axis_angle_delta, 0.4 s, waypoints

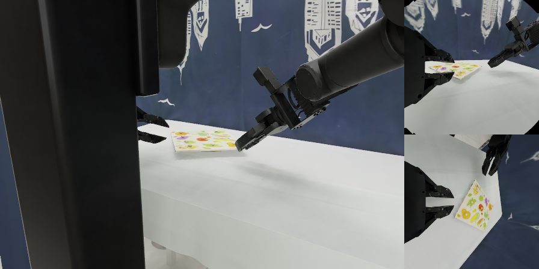R 233 -128 58, 21 71 -67, 96 -28 0, 25. L 139 89 85, 85 -38 -35, -36 6 -93, 31. Camera -516 -463 321, 81 52 -28, 54 -84 1

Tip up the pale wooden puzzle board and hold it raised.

right position: 0.0 0.0 0.0; rotation: 0.04 -0.19 0.98 0.1; gripper: 2.4
left position: -2.1 -0.7 -2.1; rotation: 0.89 -0.22 -0.40 5.7; gripper: 3.0
